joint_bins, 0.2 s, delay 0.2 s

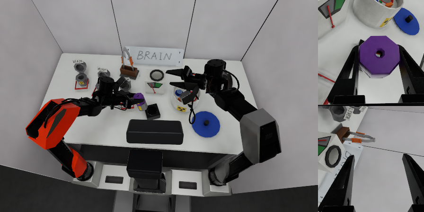R joints 23 93 -71 2 42 -106, 329 -75 310, 33 89 -32, 10 31 95, 62. L joints -25 98 -46 -20 -35 -6, 310 76 160, 37 -84 -40, -75 -52 40, 48. Camera -125 -22 899, 48 0 -88, 3 -100 2

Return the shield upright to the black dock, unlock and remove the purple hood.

129 128 129 126 127 129 154 124 131 128 131 132 167 10
